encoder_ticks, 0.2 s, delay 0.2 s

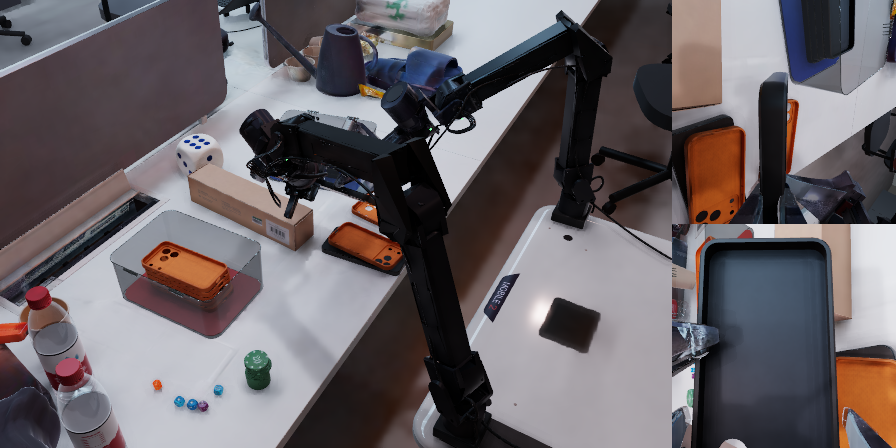R joints 40 96 67 -9 -5 57, 359 21 147, 51 58 -64, -4 -72 -69, 88. L joints -18 112 100 -50 38 -31, 412 59 165, 12 -71 -70, 2 -70 71, 12. Camera -120 866 853, 40 -66 -63, -85 -52 0
2502,3141,2807,1942,1993,2693,88,1847,3323,3183,1476,2483,1699,12

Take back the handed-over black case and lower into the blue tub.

2501,3142,2810,1938,1988,2692,67,1847,3323,3183,1476,2483,1700,0
